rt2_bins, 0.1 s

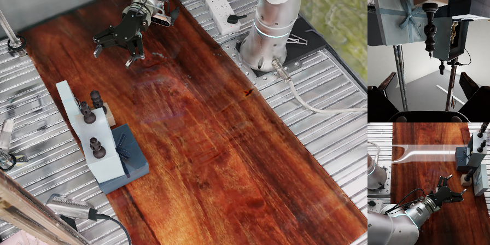R 521 -90 178, 77 64 -6, -64 77 0, 96. Camera 637 550 1007, -23 -39 -89, -88 47 2

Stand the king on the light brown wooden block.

0 128 128 129 128 128 128 1
